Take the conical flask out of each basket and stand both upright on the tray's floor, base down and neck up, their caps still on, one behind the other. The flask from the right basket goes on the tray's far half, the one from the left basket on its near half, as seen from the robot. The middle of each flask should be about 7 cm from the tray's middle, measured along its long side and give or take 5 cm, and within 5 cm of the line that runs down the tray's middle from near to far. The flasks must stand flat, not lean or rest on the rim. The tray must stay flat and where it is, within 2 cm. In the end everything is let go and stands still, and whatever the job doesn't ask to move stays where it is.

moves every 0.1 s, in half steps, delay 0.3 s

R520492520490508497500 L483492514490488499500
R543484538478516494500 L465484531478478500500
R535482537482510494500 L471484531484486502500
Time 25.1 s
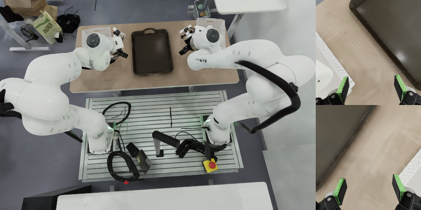C571 R548734436476584549574483565082e606626317 L440732425516586549587511452082e401626297

R529490535486508497500 L479490530486488501500
R535500533484512496500 L471498525484482498500
R548490545482514494500 L461488534482484500500
R543486550482512494500 L464488539484484500500
R544496544482512496500 L462496537482482498500
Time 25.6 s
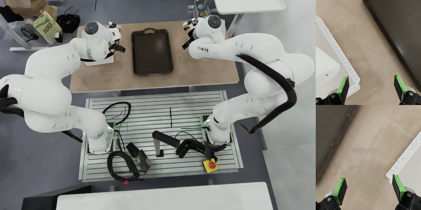C571 R558732445485592537581490558082e605626321 L432729432510592537594504466082e402626303

R548496547482510496500 L458494540482482500500
R546496547482510496500 L458494542482484500500
R542496546482512496500 L460498542482482500500
R544498546484512494500 L458500540484482500500
R548500549484510494500 L458500542484484498500
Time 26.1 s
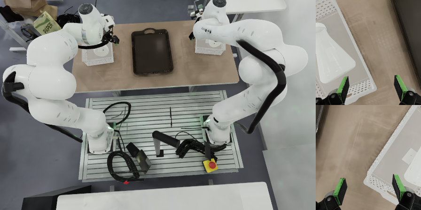C571 R571729457492597523586495550082e603627333 L422728441505597523598499481082e403627315

R548502547482512494500 L458502540482482498500
R548502547484512496500 L458502542482484498500
R546504549484510496500 L462506543482484500500
R544506546482512496500 L464508539482482500500
R544508546482512496500 L460508538482482500500
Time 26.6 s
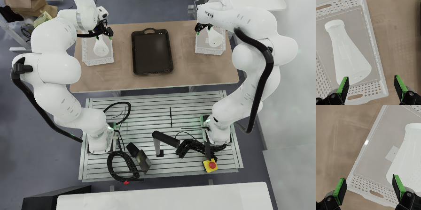C571 R582730468497599511591498542082e602631347 L411729450503599510600497496082e403630329

R542510548482512496500 L464512539482482498500
R538512540482512496500 L469512533482484498500
R535510537482510496500 L471512529484486498500
R523506528488508497500 L482506520490490499500
R516506520492506497500 L487506515492492499500
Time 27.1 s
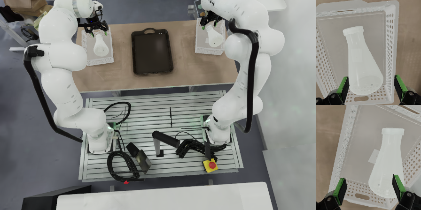C571 R594733479501600495595500531082e601640364 L401732459503600494599498513082e403638347

R515506515492506497500 L489508513492492499500
R517510516490506499500 L487512515492492499500
R513508515492506499500 L491510513494492499500
R509504511494504499500 L493504509494494499500
R507502509496504500500 L493502507496496500500
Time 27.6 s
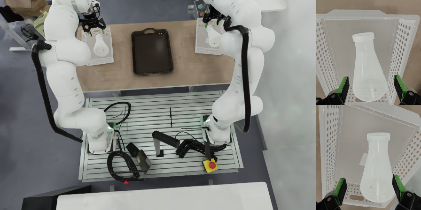C571 R601736485504599484597500524082e601651377 L395735464505599484597499523082e402646358

R509504511496504500500 L493504509496496500500
R511508511494504499500 L493506507496494500500
R507504509494504497500 L493504507496496500500
R501500506 L495502506
hold
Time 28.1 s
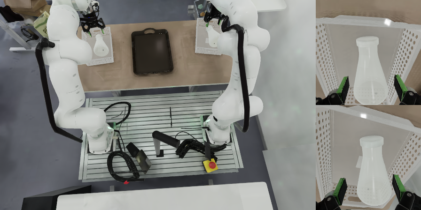C571 R603738487504598480598500521082e601657382 L394737466506598480596500527082e401651362

hold
hold
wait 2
R503524512498498500488 L495524514496500500489
R504546522494498499488 L489544527492500497489
R504542522494498499491 L490540525494500497490
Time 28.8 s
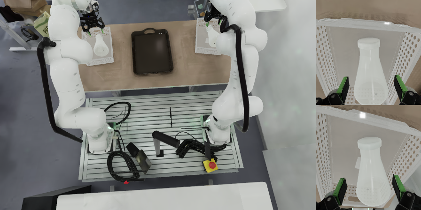C571 R604738488505597478598500520082e601662386 L393737466506598479596500529082e400654365

R501532514 L495530514
R500522504 L500522500498500500500
R500532502 L500536502
R500536504 L497538506
R500518504 L499516506
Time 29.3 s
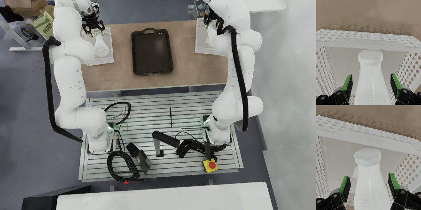C571 R604747491505597475598500521070e601669390 L392746470508597475596500529070e399661371

R500512504 L500508502
R500514502 L500514500
R500520502 L500518500
R500518502 L500518502
R498516504 L500514502
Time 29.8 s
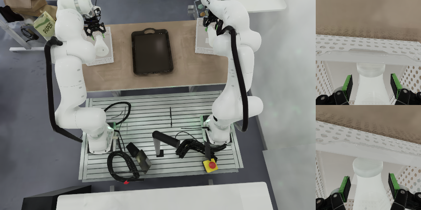C571 R604753492506597475598500521070e601670391 L391752470507596474596500529070e399663372

R498514504 L500516502
R498510502500500502460 L500510500500500500460
R500506502500500502460 L502506500500500500460
R500502502500500500460 L502502502500500500460
R500502502500500500460 L500500502500500500460
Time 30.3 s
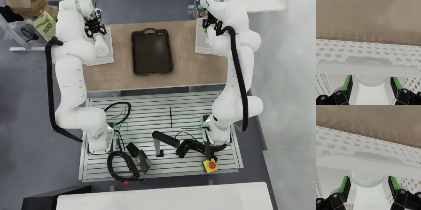C571 R604756492505597475598500521067e601671391 L391756470507596474596500529068e399664373

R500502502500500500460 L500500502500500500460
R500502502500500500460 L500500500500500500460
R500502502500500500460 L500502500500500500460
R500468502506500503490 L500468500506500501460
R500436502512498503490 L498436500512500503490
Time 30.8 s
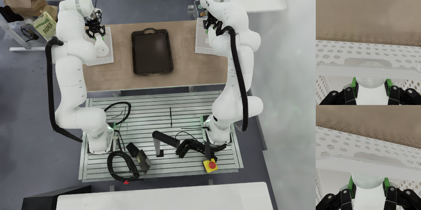C571 R604756492505597475598500521047e601669390 L391756471507596474596500528047e399663372

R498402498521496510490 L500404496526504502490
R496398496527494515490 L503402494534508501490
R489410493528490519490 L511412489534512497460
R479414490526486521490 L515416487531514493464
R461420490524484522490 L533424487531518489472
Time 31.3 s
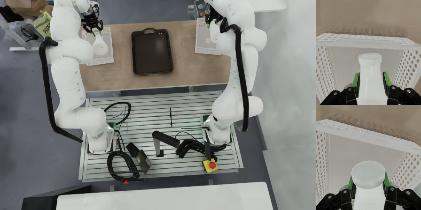C571 R604738493500599489597503524047e602658383 L392738472506599491597496525036e400652363

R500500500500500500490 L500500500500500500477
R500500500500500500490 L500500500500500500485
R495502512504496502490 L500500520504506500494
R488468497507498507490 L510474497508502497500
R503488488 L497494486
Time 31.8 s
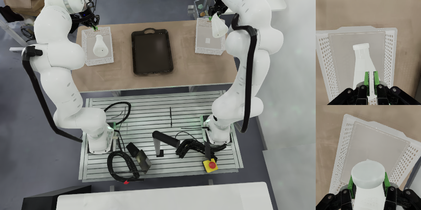C571 R601728492491600500595508531047e605644370 L394727471509599504598490516000e400638347

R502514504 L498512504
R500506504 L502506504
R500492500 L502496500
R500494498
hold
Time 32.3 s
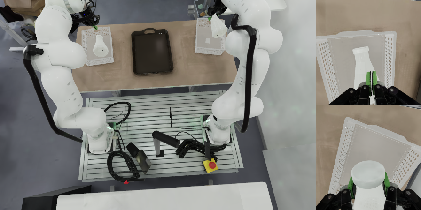C571 R599725492489599503594510532047e605645371 L395724471511599508598488515001e400639348

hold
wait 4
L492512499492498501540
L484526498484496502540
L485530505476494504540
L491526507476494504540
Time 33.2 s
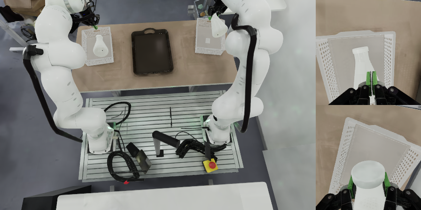C571 R599724492488599503594510532047e605645371 L395724470511599506598489516003e400641351

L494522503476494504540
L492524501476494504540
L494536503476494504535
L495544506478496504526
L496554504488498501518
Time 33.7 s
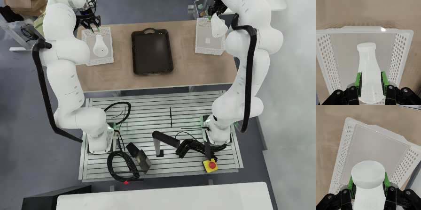C571 R599724492488599503594510533047e605645371 L392732469508599485597496523044e399651362

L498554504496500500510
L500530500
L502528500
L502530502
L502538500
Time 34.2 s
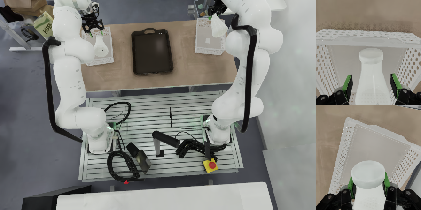C571 R599724492488599503594510533047e605645371 L391745470507596475597500526070e399661371

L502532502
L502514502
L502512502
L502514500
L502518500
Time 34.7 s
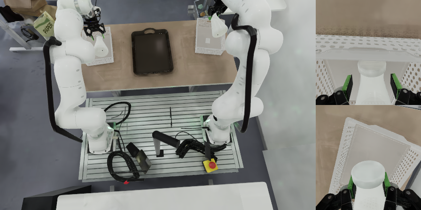C571 R599724492488599503594510533047e605645371 L391751470507597475597500525070e399662371

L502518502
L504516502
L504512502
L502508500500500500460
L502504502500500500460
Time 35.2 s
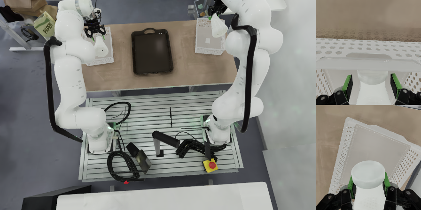C571 R599724492488599503594510533047e605645371 L391755470507597475597500525070e399663372

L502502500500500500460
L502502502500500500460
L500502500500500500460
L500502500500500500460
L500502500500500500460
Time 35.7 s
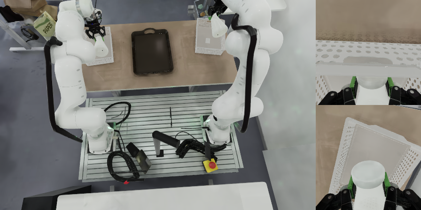C571 R599724492488599503594510533047e605645371 L391756470507597475597500526048e399663372

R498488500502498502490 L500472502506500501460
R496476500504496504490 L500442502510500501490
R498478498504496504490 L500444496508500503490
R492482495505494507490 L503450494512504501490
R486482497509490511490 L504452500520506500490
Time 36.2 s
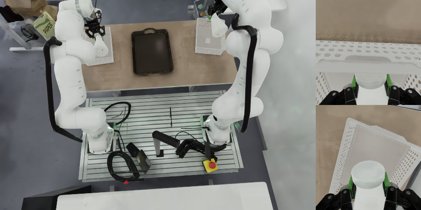C571 R599721492487599505593511534047e605644370 L391750471506598479597499526046e399660369

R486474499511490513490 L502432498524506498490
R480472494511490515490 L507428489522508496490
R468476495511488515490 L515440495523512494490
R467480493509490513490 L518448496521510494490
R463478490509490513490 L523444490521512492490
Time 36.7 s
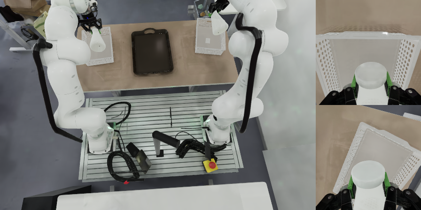C571 R596715492476597511589517543047e606640365 L391734470506600495598495520046e400646357

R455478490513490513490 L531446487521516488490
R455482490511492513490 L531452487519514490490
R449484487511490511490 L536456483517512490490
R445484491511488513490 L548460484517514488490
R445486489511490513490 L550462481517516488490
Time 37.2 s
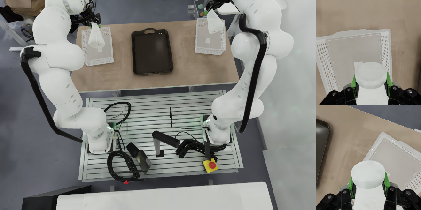C571 R584709489464592517582523553047e607637359 L398719468514598514599485507046e400636342

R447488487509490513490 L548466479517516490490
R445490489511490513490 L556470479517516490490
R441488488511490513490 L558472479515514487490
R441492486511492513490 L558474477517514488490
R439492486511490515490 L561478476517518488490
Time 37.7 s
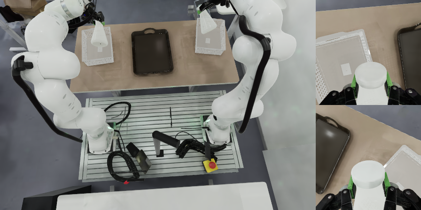C571 R571705487452585521574526562047e605634354 L409710464525594525597477491046e401630331

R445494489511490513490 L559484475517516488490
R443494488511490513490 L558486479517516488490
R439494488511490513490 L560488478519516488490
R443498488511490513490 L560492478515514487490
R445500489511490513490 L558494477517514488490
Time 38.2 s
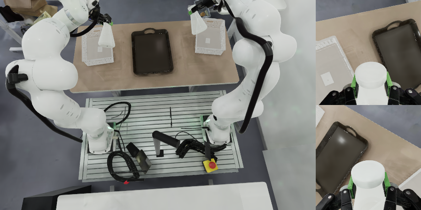C571 R554703483439576524563528572047e604632350 L426704458540585535591469471046e403627319

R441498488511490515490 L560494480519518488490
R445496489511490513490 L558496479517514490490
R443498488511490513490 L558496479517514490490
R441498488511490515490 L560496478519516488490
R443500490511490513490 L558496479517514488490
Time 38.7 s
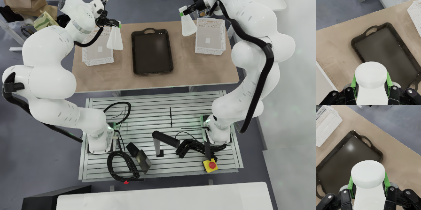C571 R540702480429566524553528580047e602632349 L441703452552575540583466455046e403626312

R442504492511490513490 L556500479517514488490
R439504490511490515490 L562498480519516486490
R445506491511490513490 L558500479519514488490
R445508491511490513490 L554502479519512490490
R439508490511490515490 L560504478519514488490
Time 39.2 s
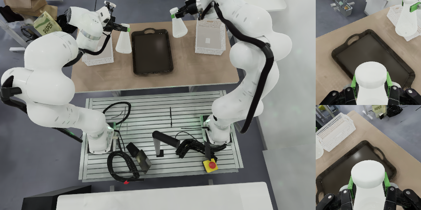C571 R523702476418553522540525588047e600633350 L458703446567561542570467437046e403626308

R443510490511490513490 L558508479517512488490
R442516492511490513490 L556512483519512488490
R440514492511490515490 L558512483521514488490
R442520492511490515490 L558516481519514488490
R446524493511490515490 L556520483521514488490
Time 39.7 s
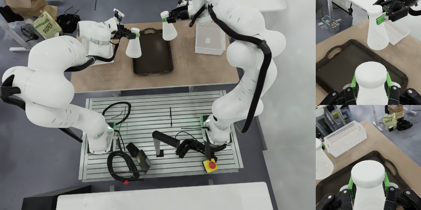C571 R509705472412542519530520593047e598634354 L472705440576549543561471426046e403626308

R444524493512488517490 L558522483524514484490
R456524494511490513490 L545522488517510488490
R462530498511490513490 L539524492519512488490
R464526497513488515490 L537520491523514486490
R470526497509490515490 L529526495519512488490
